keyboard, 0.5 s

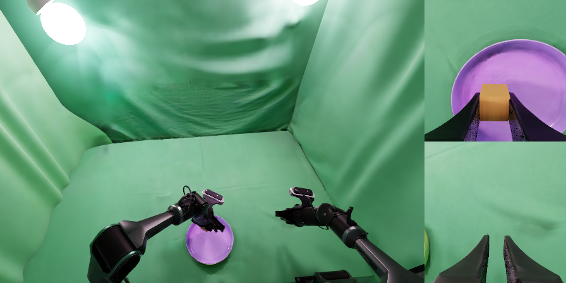R 269 771 344, -28 88 39, 95 30 0, 16. L -36 816 334, 4 100 7, 87 0 -49, 30. Camera 879, -1 72 69, 100 1 0

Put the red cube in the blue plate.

L> d5 f10 s23 e3 x30
